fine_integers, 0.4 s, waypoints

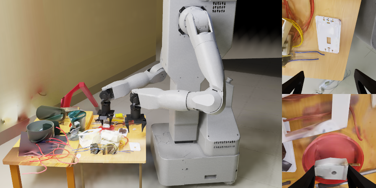R 504 -35 36, 1 -1 -100, 99 -17 1, 45. L 332 206 105, 0 -6 -100, -100 0 0, 74. Base. Camera 458 1785 908, -9 -93 -34, -99 10 0
50371,-3531,3646,23965,20191,10,4504,33222,20597,10500,21953,-21868,755,7439,0,0,0

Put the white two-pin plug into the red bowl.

50013,-3093,3046,23981,20309,103,0,33421,20577,10500,21936,-21900,785,7572,-13,-2,6
